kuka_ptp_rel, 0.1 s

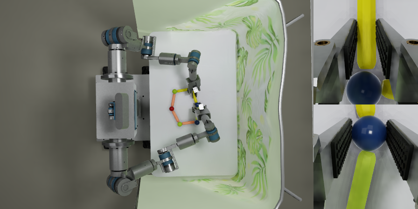R joints 151 -104 -106 -40 28 95 -74, 488 20 24, -4 35 -94, 99 14 1, 33. L joints 54 91 98 77 -30 -99 -124, 467 83 22, 16 -46 -88, -95 -32 0, 18. Camera 163 26 1991, 2 0 -100, 100 -2 2

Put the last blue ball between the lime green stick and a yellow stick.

R: GRIP(22.5)
L: GRIP(6.0)
